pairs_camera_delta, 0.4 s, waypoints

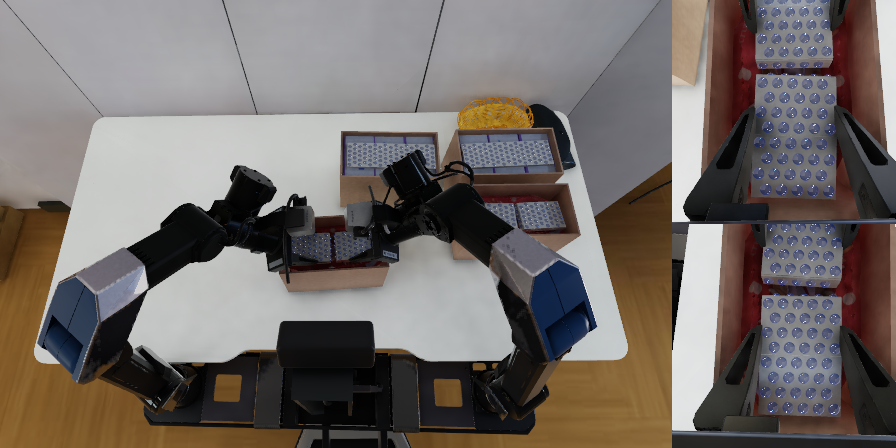R 33 37 770, -69 33 65, -8 -92 38, 55. L -47 41 768, 72 21 66, 7 92 -38, 56. Camera 861, -2 -38 -92

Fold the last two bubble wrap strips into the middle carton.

R: position x=+0 y=+0 z=+0 grip=+10 | L: position x=+0 y=-1 z=-2 rotation rx=-0.2 ry=+0.4 rz=-0.1 grip=+10
